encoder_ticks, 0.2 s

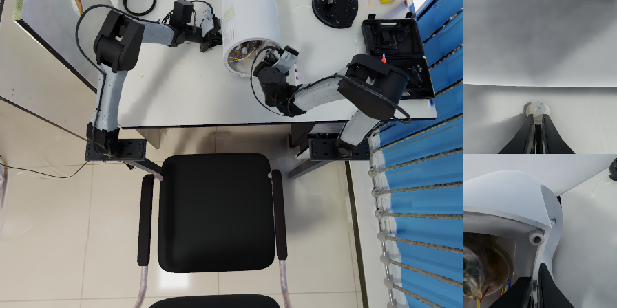R joints 62 100 34 45 58 48, 303 -141 125, 98 2 -19, -7 -87 -49, 7. L joints -29 142 89 13 48 31, 441 19 12, 10 -90 -42, -99 -11 0, 8. Camera -209 -15 879, 22 0 -98, 0 -100 0
2748,3190,2435,2562,2713,2594,7,1723,3662,3066,2199,2599,2401,8

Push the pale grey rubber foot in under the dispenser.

2748,3190,2436,2562,2713,2594,0,1719,3679,3079,2221,2611,2395,7
